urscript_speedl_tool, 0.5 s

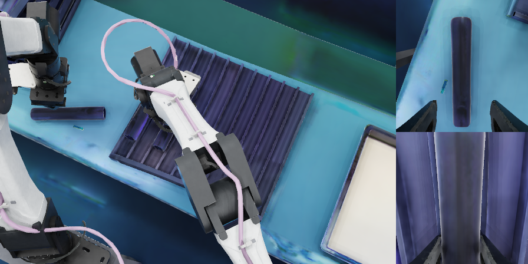R -55 913 360, 9 98 17, 90 0 -44, 31. L -323 844 382, -21 98 -1, -2 0 100, 46. Camera 959, 0 94 33, 100 0 0

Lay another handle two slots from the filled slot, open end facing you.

speedl(in_tool([0.008, 0.000, -0.027, 0.00, 0.00, 0.00]), a=5) # right
rq_move(123) # right
speedl(in_tool([-0.013, 0.000, 0.045, 0.00, 0.01, -0.01]), a=5) # left
rq_move(95) # left
